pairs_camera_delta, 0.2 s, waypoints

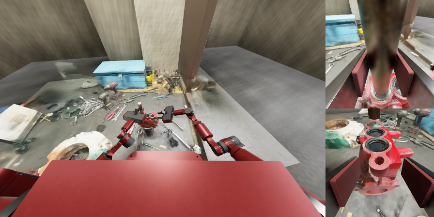R -42 69 857, -86 17 48, 21 -74 64, 53. L -194 11 808, 25 -53 81, 97 18 -17, 29. Base. Camera 1046, -1 -66 -75

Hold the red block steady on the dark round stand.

R: position x=-4 y=+3 z=+3 rotation rx=-0.2 ry=+0.1 rz=-0.2 grip=-1 | L: position x=+0 y=+1 z=+2 rotation rx=-0.6 ry=+0.4 rz=+0.1 grip=-29 | base forward=+0 left=+0 turn_left=+0.0
